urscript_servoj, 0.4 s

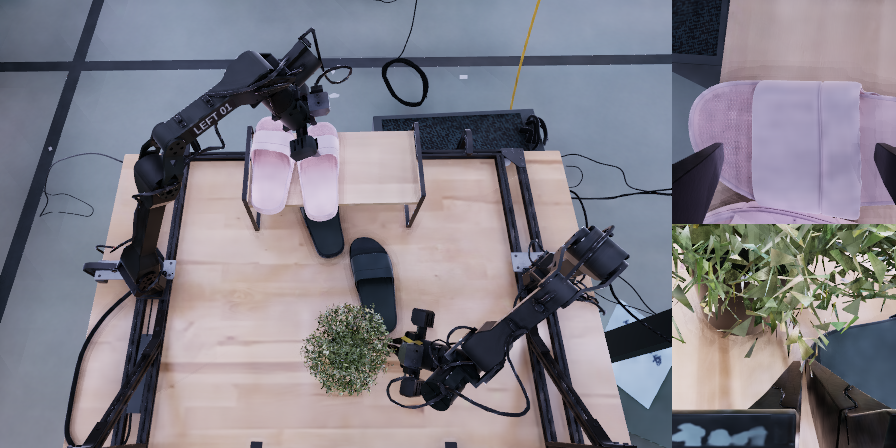R joints 41 105 49 -6 45 32, -145 -99 63, 32 73 -61, 94 -19 27, 2. L joints 40 123 130 -77 13 30, 273 61 233, 4 -41 -91, -99 -12 1, 79. Camera -293 3 1050, 40 1 -92, 0 -100 -2
servoj([0.7139, 1.8309, 0.8617, -0.0974, 0.7931, 0.5584]) # right
rq_move(250) # right
servoj([0.6975, 2.1502, 2.2727, -1.3404, 0.2201, 0.5162]) # left
rq_move(3) # left

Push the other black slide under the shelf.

servoj([0.7045, 1.8578, 0.8371, -0.0380, 0.7884, 0.5476]) # right
rq_move(0) # left
